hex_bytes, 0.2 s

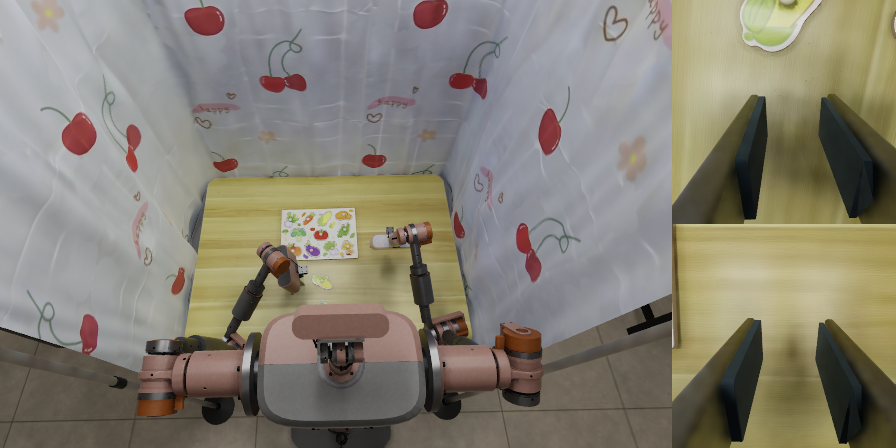R 179 1293 614, -1 94 35, 100 1 2, 26. L -139 1324 491, 27 96 4, 18 -1 -98, 25. Camera 1382, -1 88 48, 100 1 0

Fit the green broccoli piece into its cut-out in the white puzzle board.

800800800800800800AA59019718886F283CB6FAAC
